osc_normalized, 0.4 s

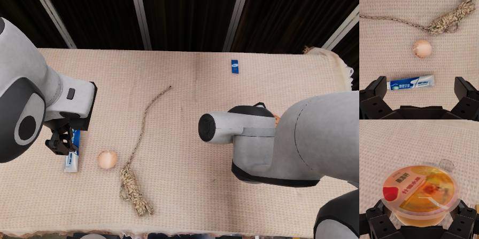R 435 -298 75, 27 -71 -65, -94 -35 -1, 70. L 322 243 294, -3 1 -100, -100 1 3, 85. Camera 149 -9 841, 37 2 -93, 6 -100 1

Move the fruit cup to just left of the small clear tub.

[0.016, 0.033, -0.212, -0.284, -0.098, -0.024, 0.30, 0.000, 0.000, 0.000, 0.000, 0.000, 0.000, -1.00]
